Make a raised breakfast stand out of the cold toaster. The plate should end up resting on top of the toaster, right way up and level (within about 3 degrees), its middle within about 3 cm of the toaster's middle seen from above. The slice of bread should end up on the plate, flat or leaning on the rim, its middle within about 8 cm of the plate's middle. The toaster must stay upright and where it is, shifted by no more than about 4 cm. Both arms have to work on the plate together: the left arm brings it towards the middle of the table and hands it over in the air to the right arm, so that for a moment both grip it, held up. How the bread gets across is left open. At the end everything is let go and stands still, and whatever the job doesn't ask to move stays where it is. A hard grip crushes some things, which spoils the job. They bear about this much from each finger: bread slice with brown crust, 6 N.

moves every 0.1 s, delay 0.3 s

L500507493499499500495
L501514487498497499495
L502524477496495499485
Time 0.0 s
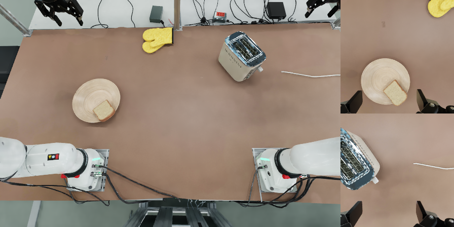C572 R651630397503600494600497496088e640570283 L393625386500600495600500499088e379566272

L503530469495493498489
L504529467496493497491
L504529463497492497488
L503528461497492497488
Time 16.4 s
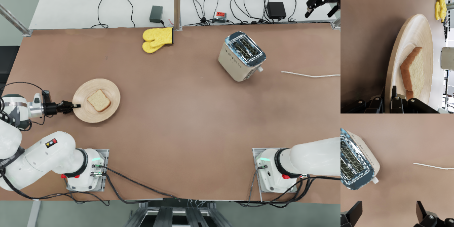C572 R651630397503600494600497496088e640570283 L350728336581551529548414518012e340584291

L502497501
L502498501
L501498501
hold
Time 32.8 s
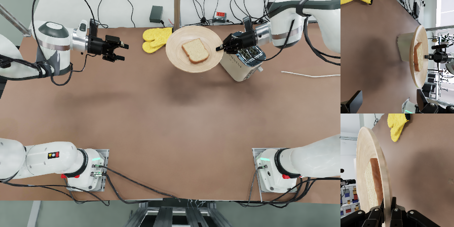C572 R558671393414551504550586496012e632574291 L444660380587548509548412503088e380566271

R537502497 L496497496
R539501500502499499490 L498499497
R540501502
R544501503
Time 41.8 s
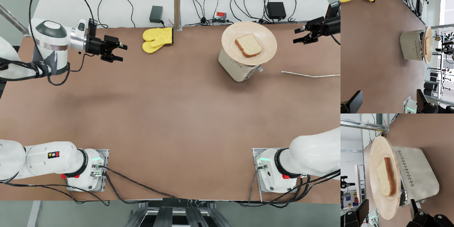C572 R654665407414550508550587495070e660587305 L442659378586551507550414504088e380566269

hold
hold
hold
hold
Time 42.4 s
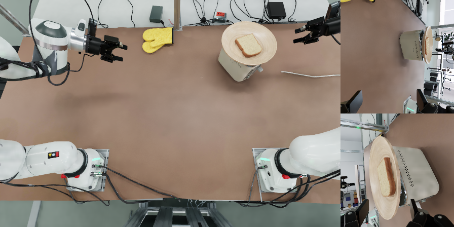C572 R654665407414550508550586495070e660587305 L442659378586551507550414504088e380566269

done
